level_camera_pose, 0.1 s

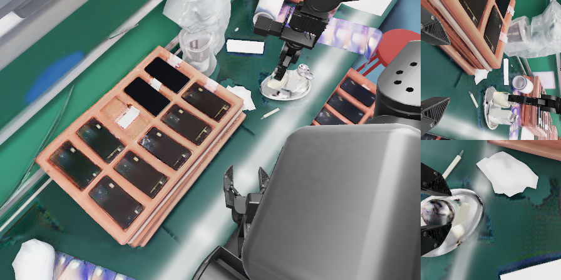R 241 725 527, -3 100 6, 37 -4 93, 41. L 102 694 173, 6 40 91, 100 3 -8, 77. Camera 844, 0 94 35, 100 0 0
R560681382497600506537496593041 L525674293506540591600503492077

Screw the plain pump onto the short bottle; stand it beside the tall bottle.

R561683382497600506537496593028 L525674293506540591600502492077
